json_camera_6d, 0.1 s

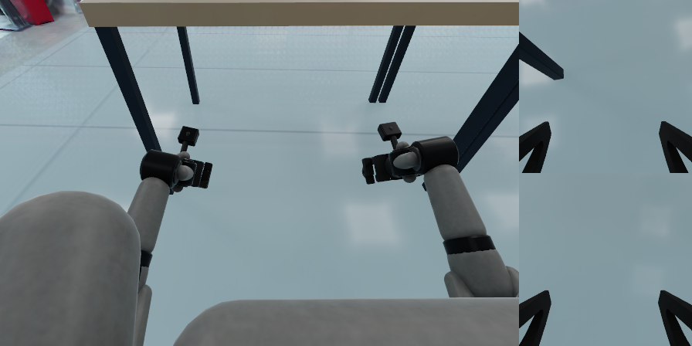R 339 -8 716, 4 10 99, 99 -16 -2, 89. L -196 -5 727, -1 2 100, 98 22 1, 89. Base. Camera 179, 0 -70 -72
{"right": {"position": [0.339, -0.008, 0.716], "rotation": [-0.156, -0.982, 0.105, 0.987, -0.159, -0.020], "gripper": 0.089}, "left": {"position": [-0.196, -0.005, 0.727], "rotation": [0.217, -0.976, 0.022, 0.976, 0.217, 0.008], "gripper": 0.089}, "base": [0.000, 0.000, 0.000]}

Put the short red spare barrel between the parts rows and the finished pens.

{"right": {"position": [0.336, -0.028, 0.683], "rotation": [-0.153, -0.975, 0.162, 0.988, -0.149, 0.035], "gripper": 0.089}, "left": {"position": [-0.189, -0.032, 0.697], "rotation": [0.246, -0.969, 0.026, 0.969, 0.245, -0.037], "gripper": 0.089}, "base": [0.000, 0.000, 0.000]}
